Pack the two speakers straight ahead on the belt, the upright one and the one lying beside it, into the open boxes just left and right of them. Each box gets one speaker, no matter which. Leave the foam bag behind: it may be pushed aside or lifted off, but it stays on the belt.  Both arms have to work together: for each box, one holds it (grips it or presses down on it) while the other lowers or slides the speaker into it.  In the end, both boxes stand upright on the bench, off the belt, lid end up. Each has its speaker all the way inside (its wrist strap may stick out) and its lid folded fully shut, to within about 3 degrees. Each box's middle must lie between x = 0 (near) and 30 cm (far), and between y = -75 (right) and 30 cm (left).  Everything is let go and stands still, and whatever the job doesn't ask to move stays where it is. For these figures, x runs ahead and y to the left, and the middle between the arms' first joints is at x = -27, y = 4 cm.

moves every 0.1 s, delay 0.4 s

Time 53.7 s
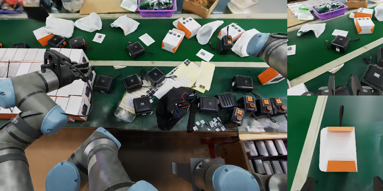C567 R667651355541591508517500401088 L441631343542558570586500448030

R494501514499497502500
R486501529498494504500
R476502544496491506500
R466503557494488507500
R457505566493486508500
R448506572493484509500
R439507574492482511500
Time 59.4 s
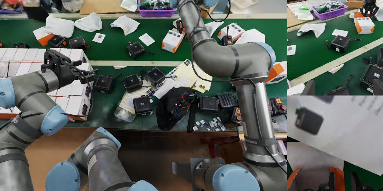C567 R562683436487596475588500453028 L441631343542558570586500448087

R500500498
R500499498
R499496498499501500500
R499495499
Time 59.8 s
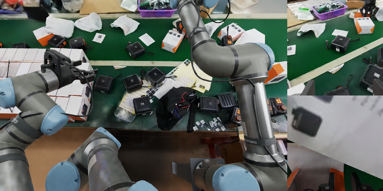C567 R562684435486596474588500453028 L441631343542558570586500448087

R498496498
R499500497
R498495498
R498495499
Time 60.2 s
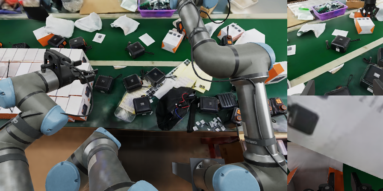C567 R562683435486595474588500453028 L441631343542558570586500448087

R498496500
R499497500
R500497500
R500497500
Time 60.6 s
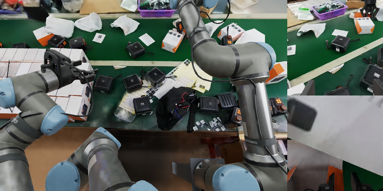C567 R562684433486595473588499452028 L441631343542558570586500448087

R500496501
R500496501
R500498501
R500498500
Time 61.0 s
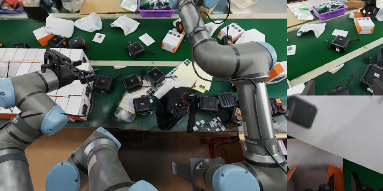C567 R562684433486595473588499452028 L441631343542558570586500448087

hold
hold
R500497501
R500497501
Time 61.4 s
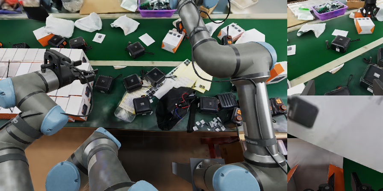C567 R562683434486595473588500452028 L441631343542558570586500448087

R500498501
hold
hold
hold
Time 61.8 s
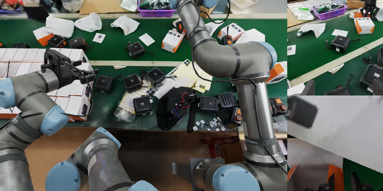C567 R562683434486595473588499452028 L441631343542558570586500448087

hold
R500499500500500501472
R500499500500500501472
R500499500500500500474
R501500500500500500491
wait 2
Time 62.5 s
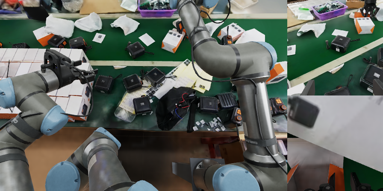C567 R561683434485595473588500453010 L441631343542558570586500448087

hold
hold
hold
hold
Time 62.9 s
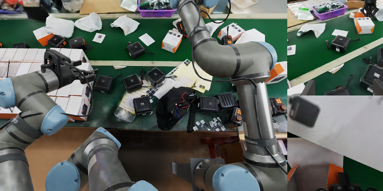C567 R562683434485595473588500453002 L441631343542558570586500448087

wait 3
R499495498501500499499
R498490497502500498499
R498484497505500497499
R497483498506500496499
R498483498508500496499
R498483499509500495499
R498483500509499495499
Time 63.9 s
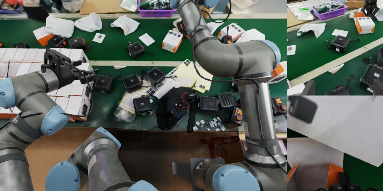C567 R562680433487596476588500452002 L441631343542558570586500448087

R498482500509499495499
R497483500510498496499
R497483499512497496499
R496483499515494496499
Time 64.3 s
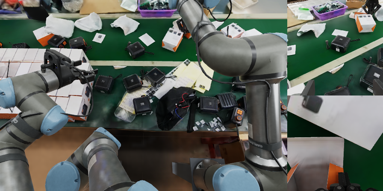C567 R561675432493599486588500452002 L441631343542558570586500448087

R495483499516491496499
R495483499517490496499
R495484499516490496499
R495484498517490496499
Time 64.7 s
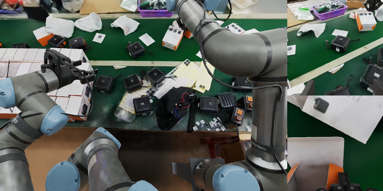C567 R561669432498600500590502456002 L441631343542558570586500448087

R494483499516490496499
R494484499517490496499
R494483499516490496499
R494484498517490496499
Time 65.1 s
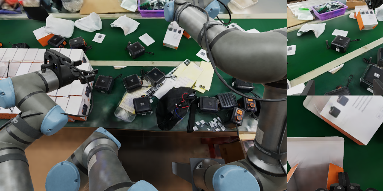C567 R560664432501598522595506469002 L441631343542558570586500448087

R494483498516490497499
R494483498517490497499
R495483499517490497499
R494484499517491496499
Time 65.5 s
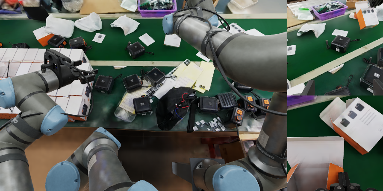C567 R558658431502591542598506482002 L441631343542558570586500448087

R495484498516491496499
R494483498516490496499
R494483498517490496499
R495489499511494498499
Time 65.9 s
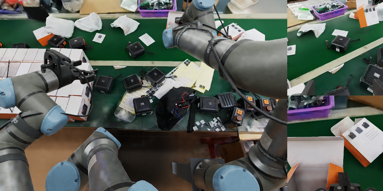C567 R556653431499580561600505496002 L441631343542558570586500448087

R497495499504498499499
hold
hold
hold
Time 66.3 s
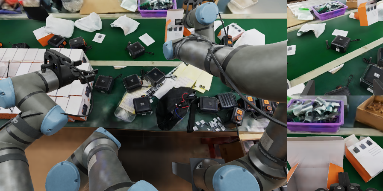C567 R554647430494566575600500507002 L441631343542558570586500448087

R499498501
hold
hold
R486499497501497501499
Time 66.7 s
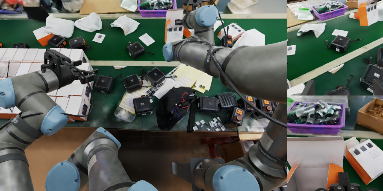C567 R555647430495567574600500507002 L441631343542558570586500448087

R450494490504488503499
R401488476509477505499
R359480456513467507499
R400486465509477505499
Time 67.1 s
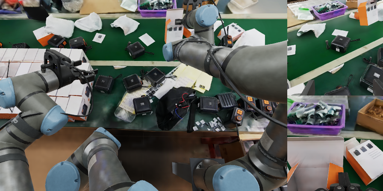C567 R554647430494567574600500508002 L441631343542558570586500448087

R394482450510473506499
R381477429512468508499
R396480435511472507499
R411479429511474507499
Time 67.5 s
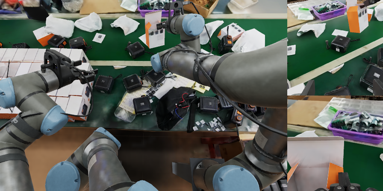C567 R513641418464555575592504540002 L441631343542558570586500448087

R418478421511474507499
R428481430509477506499
R453486445507484505499
R471491462505489503499
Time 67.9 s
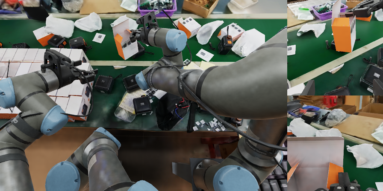C567 R481634397438542566575504566002 L441631343542558570586500448087

R476493468504491502499
R495498493
hold
hold
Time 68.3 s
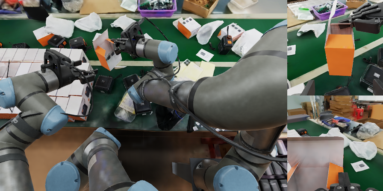C567 R457628372419530551553501585002 L441631343542558570586500448087

hold
L500501501
L501503505
L503507511
L506512516
L509515519
L511516520501501500500
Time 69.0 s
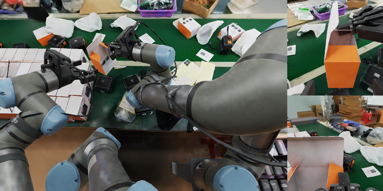C567 R455627370418529549552500586002 L441631344542557570586500448087

L513515519
L514514516
L513511512
L509508507
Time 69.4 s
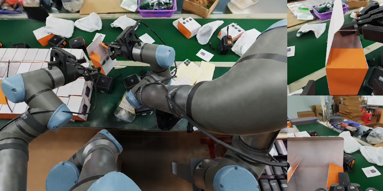C567 R455627370418529549552500586002 L444635350542557570586501448087

L504504503
hold
hold
hold
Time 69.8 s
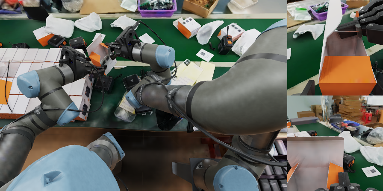C567 R455627370418530549552500586002 L448640355543557570585501448087

hold
L500500500501500500460
L500500500501500500460
L500500500501500500460
L500500500500500500460
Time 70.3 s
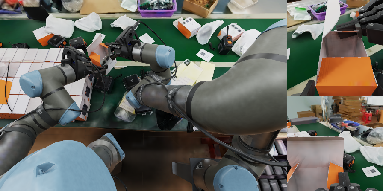C567 R455627370418530549552500586002 L448640355543557570585501448087

L499500500500500500460
L499500500500500500460
L499499500500500500460
hold
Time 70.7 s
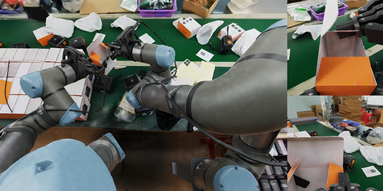C567 R456627370418530550552500586002 L449640355543556571585502448062

hold
hold
R500499500500500500536
R500499500500500500536
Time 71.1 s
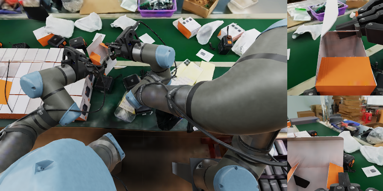C567 R455627370418530549552500586002 L449640355543556571585501448062

R500499500500500500534
R500499500500500500520
R500499500500500500507
hold
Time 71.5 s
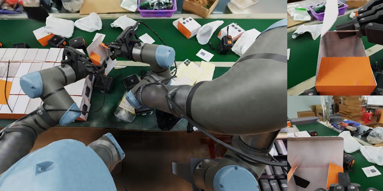C567 R455627370418530549552500586017 L448640355543556571585501448062

hold
hold
hold
hold
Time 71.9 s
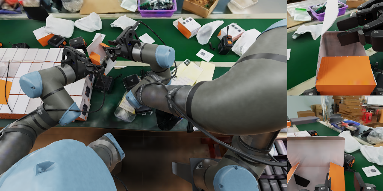C567 R455627370418530549552500586037 L448640355543556571585501448062

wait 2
R500494500499500499500
R500489500498500497500
R498485501497500496500
R496486502497500494500
R492488503496500493500
R490490504495500491500
R488492505494500491500
R488491505494500490500
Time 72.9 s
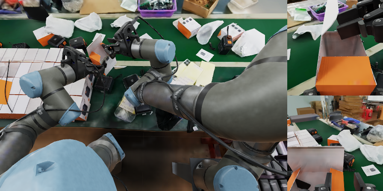C567 R455623370420535548552501586037 L448640355543556571585501448062

R489491505494500490500
R489491505494500490500
R493490504492500487500
R496488504491500485500
